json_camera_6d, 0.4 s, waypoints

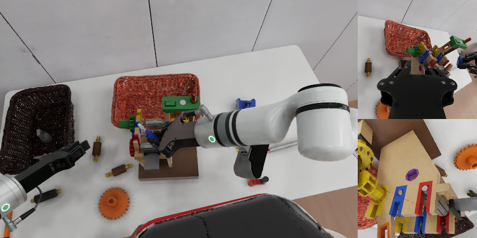R -48 42 534, -69 14 71, -40 75 -53, 15. L -216 61 526, 46 -41 78, 83 -10 -54, 23. Camera 792, 0 -45 -89
{"right": {"position": [-0.048, 0.042, 0.534], "rotation": [0.603, 0.651, 0.461, -0.400, 0.747, -0.531], "gripper": 0.015}, "left": {"position": [-0.216, 0.061, 0.526], "rotation": [-0.305, -0.904, -0.298, 0.833, -0.101, -0.544], "gripper": 0.023}}

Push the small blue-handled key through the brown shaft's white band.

{"right": {"position": [-0.128, 0.049, 0.547], "rotation": [0.530, 0.604, 0.595, -0.298, 0.789, -0.537], "gripper": 0.000}, "left": {"position": [-0.216, 0.061, 0.526], "rotation": [-0.305, -0.905, -0.298, 0.833, -0.102, -0.543], "gripper": 0.023}}
